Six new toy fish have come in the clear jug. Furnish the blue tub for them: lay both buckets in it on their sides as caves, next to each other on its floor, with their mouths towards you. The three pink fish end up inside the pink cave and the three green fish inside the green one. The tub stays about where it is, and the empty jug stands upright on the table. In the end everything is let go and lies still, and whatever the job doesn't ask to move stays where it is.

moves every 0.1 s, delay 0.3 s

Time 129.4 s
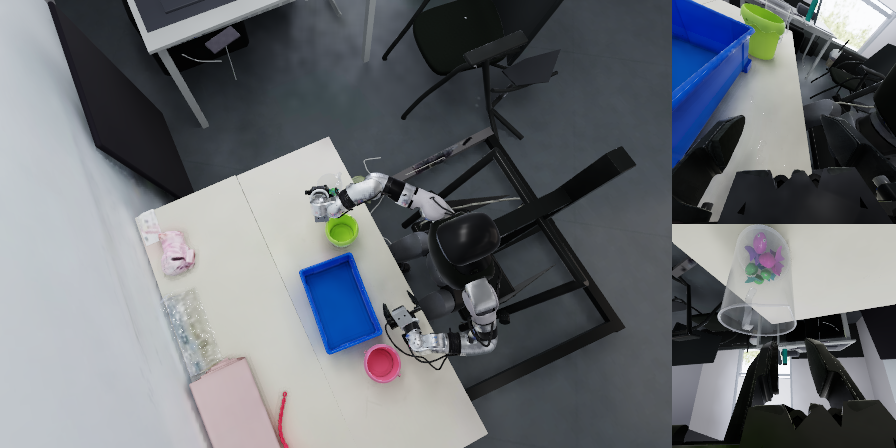C572 R490822387495573568401504489033e532770365 L556838295468540586584469545083e614809259

R497494503
R497495502
R497496501
R498498500
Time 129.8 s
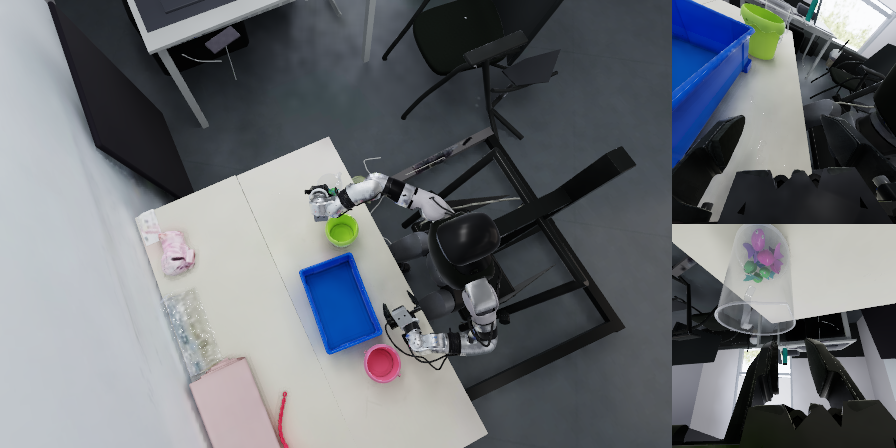C572 R490822388495573569401503489033e532770365 L556838295468540586584469545083e614809259

hold
hold
hold
R499511506500498500500
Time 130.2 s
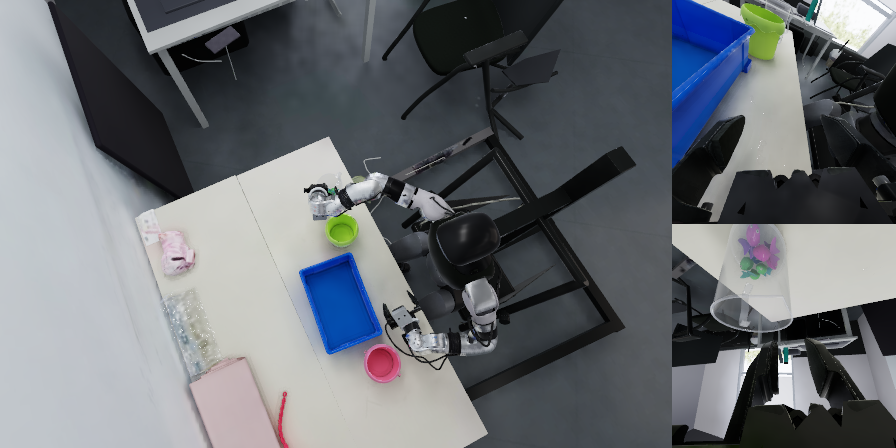C572 R489820388495572569400502491033e532770365 L556838295468540586584469545083e614809259

R497522513
R497529515
R496527513
R497524512
R498523512
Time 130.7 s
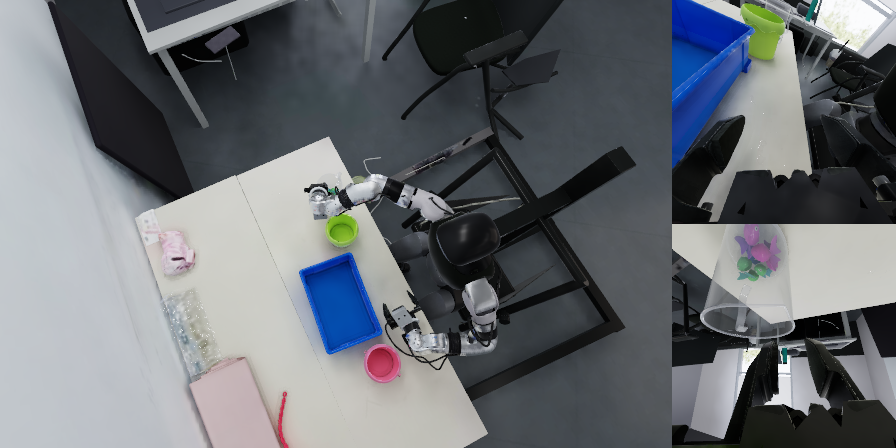C572 R489825391494572569401503489033e532773365 L556838295468540586584469545083e614809259

R499514508499500501468
R499504506499500501468
R500499504500500500481
R500500501500500500494
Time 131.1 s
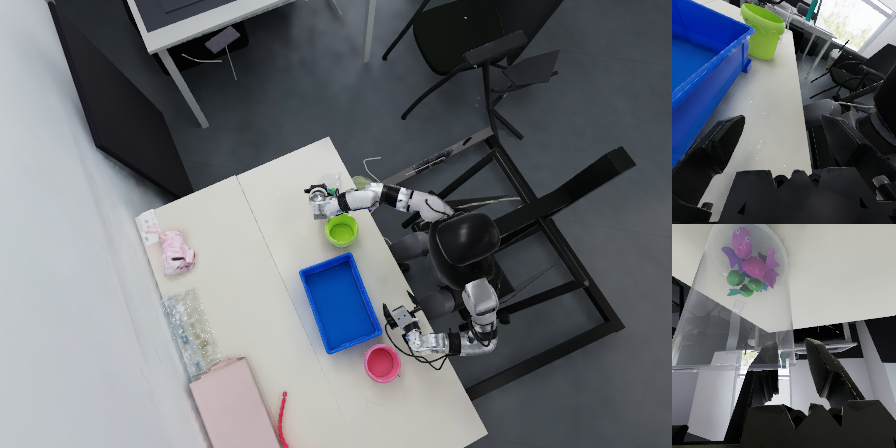C572 R488835394494573568401502488027e532781362 L556838295468540586584469545083e614809259

R500500501500500500494
R501500501500500500494
R501488500
R501477498499500500494
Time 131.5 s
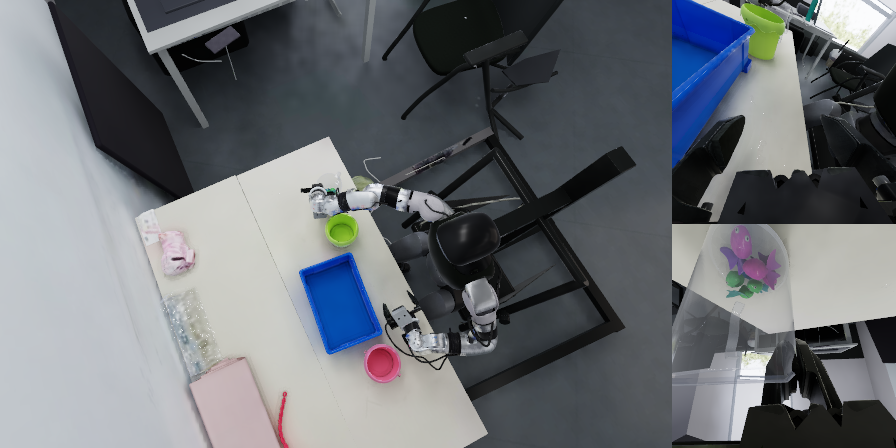C572 R488835395493573568401502488008e532782362 L556838295468540586584469545083e614809259

R501465494496500501494
R501461491494500502494
R502466490494499501494
R502475490495499500494
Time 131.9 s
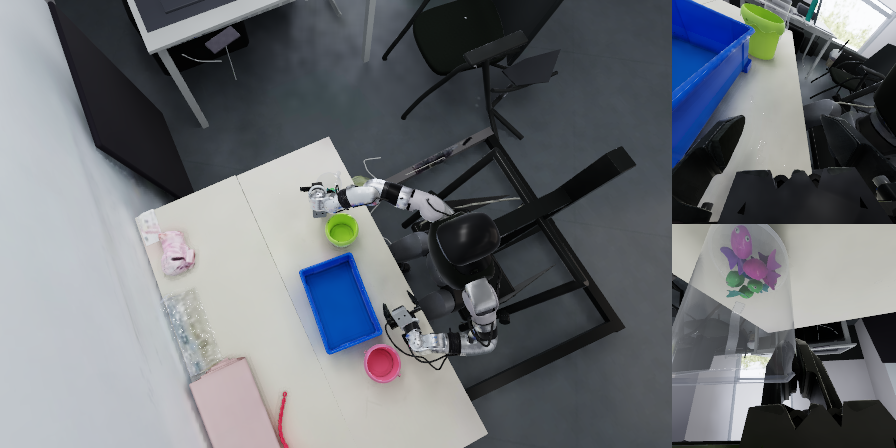C572 R487830394492575566401500488008e532777365 L556838295468540586584469545083e614809259

R502487494
R501494498
R500498499
R499497500
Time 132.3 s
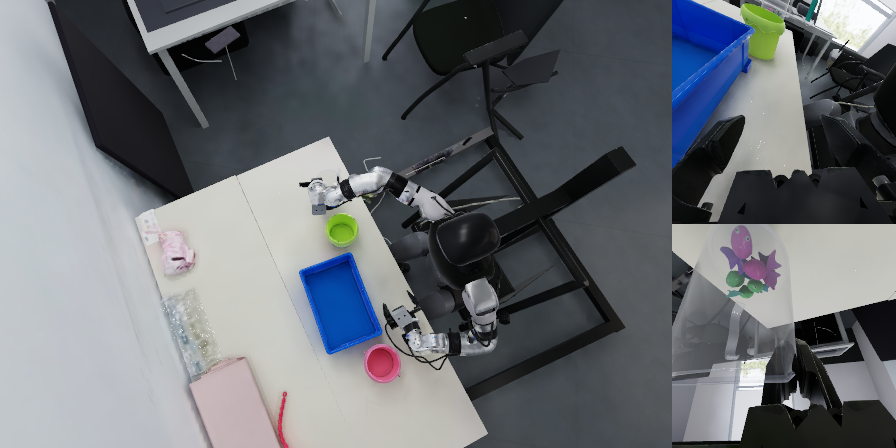C572 R488819391491580560401498488008e534768369 L556838295468540586584469545083e614809259

R499497500
R499497500
R499498500
R499498499
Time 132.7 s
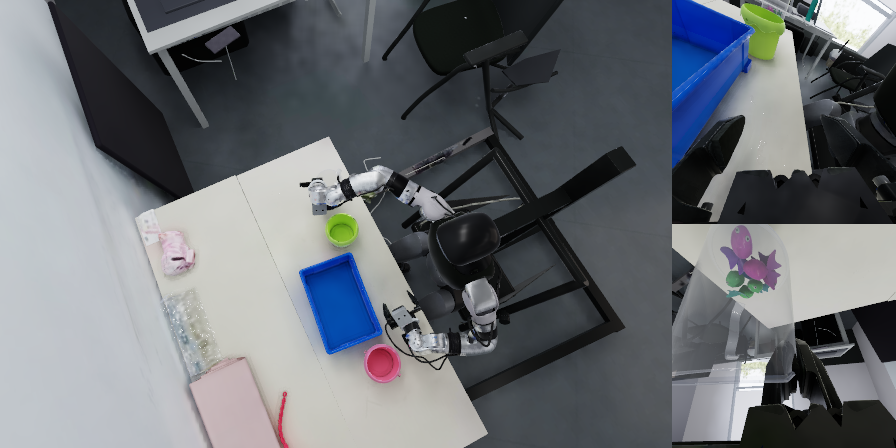C572 R488819391492580560401498488008e534767370 L556838295468540586584469545083e614809259

hold
hold
hold
hold
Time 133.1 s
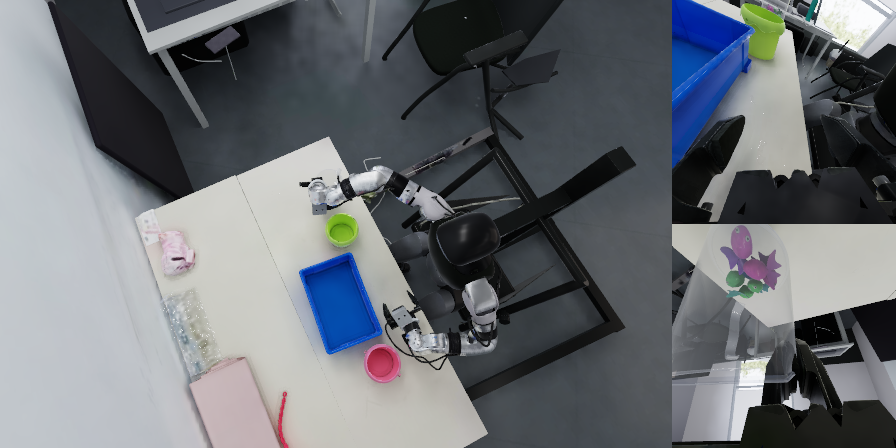C572 R488818391491580560401498488008e534767370 L556838295468540586584469545083e614809259

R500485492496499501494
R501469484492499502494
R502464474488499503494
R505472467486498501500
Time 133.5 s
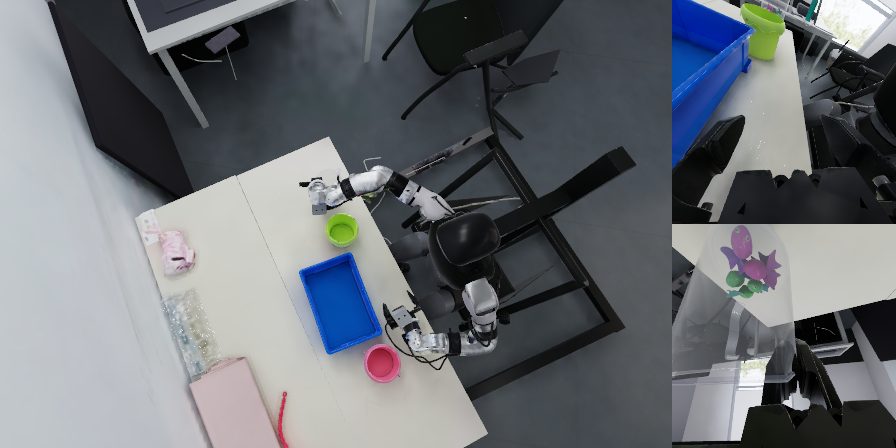C572 R488817390491580559401498488008e534766370 L556838295468540586584469545083e614809259

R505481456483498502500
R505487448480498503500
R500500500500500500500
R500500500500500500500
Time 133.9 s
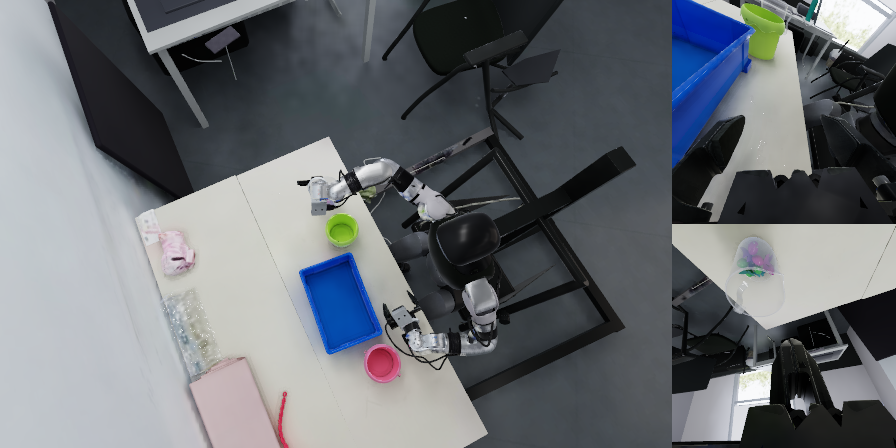C572 R488804382486586548401491488000e537759372 L556838295468540586584469545083e614809259

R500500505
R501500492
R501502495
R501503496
